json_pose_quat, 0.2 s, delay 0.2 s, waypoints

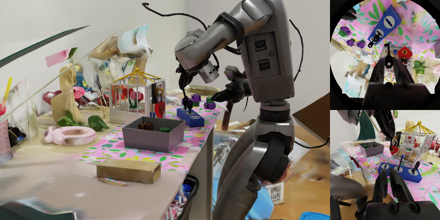R 125 -88 78, 68 72 -14, 73 -68 1, 7. L 213 -15 131, 36 -36 -86, 32 91 -25, 17. Camera -66 1226 368, 26 -94 -24, -96 -26 0
{"right": {"position": [0.125, -0.088, 0.078], "rotation": [0.258, -0.693, -0.302, -0.602], "gripper": 0.007}, "left": {"position": [0.213, -0.015, 0.131], "rotation": [0.208, 0.132, 0.956, -0.161], "gripper": 0.017}}

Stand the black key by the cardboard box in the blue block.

{"right": {"rotation": [0.255, -0.695, -0.300, -0.602]}, "left": {"position": [0.203, -0.028, 0.116], "rotation": [0.233, 0.282, 0.921, -0.135], "gripper": 0.000}}
